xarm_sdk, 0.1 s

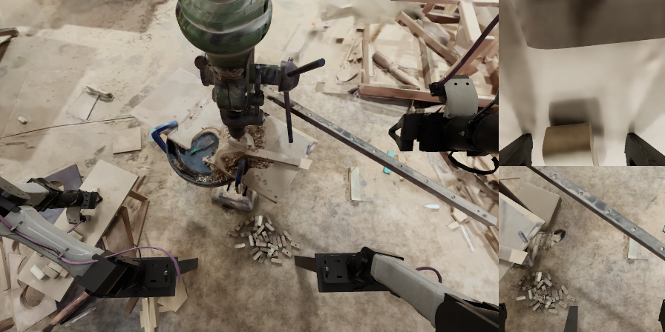R 280 -356 310, 50 1 -86, 1 -100 0, 90. L 267 639 -217, 24 -4 -97, 12 99 -1, 56. Camera 58 1 718, 35 -2 -94, -2 -100 1
right.set_servo_cartesian([279.9, -356.2, 310.1, -179.9, -30.2, 0.7])
right.set_gripper_position(850)
left.set_servo_cartesian([267.3, 639.2, -216.8, -179.6, 13.8, 173.0])
left.set_gripper_position(530)

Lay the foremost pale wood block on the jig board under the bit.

left.set_servo_cartesian([267.2, 637.2, -216.1, -179.4, 13.9, 172.9])
left.set_gripper_position(528)
